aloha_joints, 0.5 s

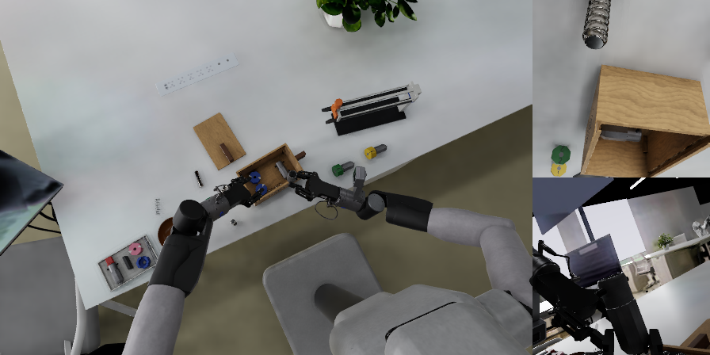R joints 18 35 -66 -80 67 -41 23, 436 12 159, 61 74 28, 78 -51 -37, 28. L joints -88 53 114 -85 113 -11 37, 472 126 143, 20 -72 -67, 94 33 -7, 44. Camera 283 172 1120, 20 -9 -98, -41 -91 0
[-1.528, 0.928, 1.981, -1.477, 1.972, -0.186, 0.653, 0.62, 0.322, 0.603, -1.148, -1.395, 1.166, -0.723, 0.403, 0.40]

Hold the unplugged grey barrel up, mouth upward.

[-1.409, 1.018, 1.935, -1.563, 1.921, 0.116, 0.625, 0.63, 0.322, 0.603, -1.147, -1.395, 1.166, -0.723, 0.403, 0.17]
